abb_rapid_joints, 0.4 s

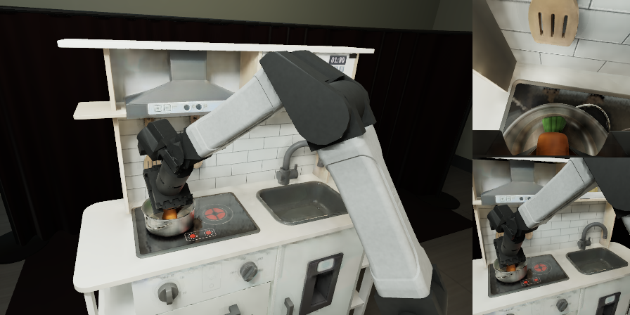R joints 34 123 84 -11 17 19, 446 257 27, 67 11 -73, 16 -99 0, 34. Camera -146 322 424, 86 -34 -39, -35 -94 4
MoveAbsJ [33.8,122.7,84.1,-11.5,16.5,18.6], vmax, fine, tool0;
g_MoveTo 33.6;

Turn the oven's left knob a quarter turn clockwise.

MoveAbsJ [33.8,122.7,84.1,-11.4,16.5,18.6], vmax, fine, tool0;
g_MoveTo 48.6;
